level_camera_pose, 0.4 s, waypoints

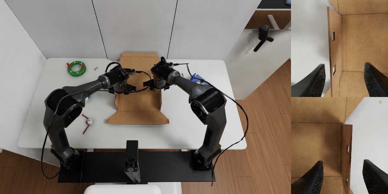R 84 808 490, 7 98 17, 100 -8 2, 50. L -129 808 466, -14 97 19, 99 14 0, 48. Camera 933, 1 88 48, 100 -1 0
R521702372507598517600492502050 L468702366486597519599514500048

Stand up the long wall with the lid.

R526697391469593521595531507091 L481697364497595532599506491092
